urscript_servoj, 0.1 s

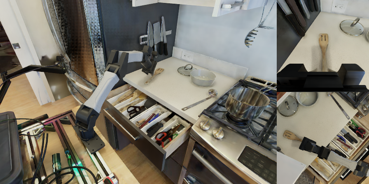R joints 19 152 136 -27 1 1, 616 213 44, 69 22 -69, 31 -95 0, 40. Camera -133 -518 601, 54 62 -57, 75 -66 -1
servoj([0.3373, 2.6556, 2.3690, -0.4733, 0.0194, 0.0176])
rq_move(118)

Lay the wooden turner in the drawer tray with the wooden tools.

servoj([0.3321, 2.7137, 2.3804, -0.4430, 0.0173, 0.0136])
rq_move(119)
